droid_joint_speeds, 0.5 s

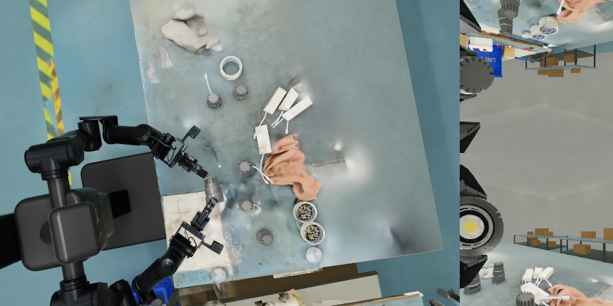R joints 2 -21 18 -122 -117 16 -22, 458 -17 272, 71 71 0, 0 0 -100, 73. L joints 5 18 -5 -121 122 29 25, 456 60 276, 70 -71 1, 0 1 100, 106. Camera 536 85 1464, 1 4 -100, 98 -20 0

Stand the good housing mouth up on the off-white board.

[0.01, -0.03, -0.03, -0.02, -0.04, 0.01, -0.02, 0.55, -0.01, 0.10, -0.02, -0.02, 0.07, -0.08, -0.03, 0.00]
